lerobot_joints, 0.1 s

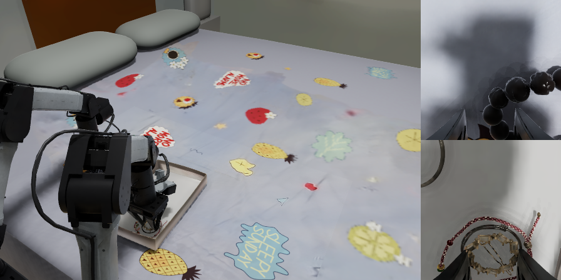R joints 29 113 79 -59 2 26, 306 -34 291, -2 -5 -100, 6 -100 5, 38. L joints 11 125 97 -62 0 69, 407 278 282, -1 0 -100, -85 -52 1, 39. Camera -119 -486 976, 70 43 -57, 52 -85 0
{"right_j1.pos": 29.4, "right_j2.pos": 113.0, "right_j3.pos": 79.3, "right_j4.pos": -59.2, "right_j5.pos": 2.1, "right_j6.pos": 26.1, "right_grip.pos": 39, "left_j1.pos": 10.6, "left_j2.pos": 125.3, "left_j3.pos": 96.5, "left_j4.pos": -61.6, "left_j5.pos": -0.2, "left_j6.pos": 69.1, "left_grip.pos": 40}

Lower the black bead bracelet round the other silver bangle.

{"right_j1.pos": 29.5, "right_j2.pos": 113.1, "right_j3.pos": 79.1, "right_j4.pos": -59.2, "right_j5.pos": 2.0, "right_j6.pos": 26.2, "right_grip.pos": 32, "left_j1.pos": 10.4, "left_j2.pos": 125.8, "left_j3.pos": 96.0, "left_j4.pos": -61.0, "left_j5.pos": -0.3, "left_j6.pos": 69.4, "left_grip.pos": 32}
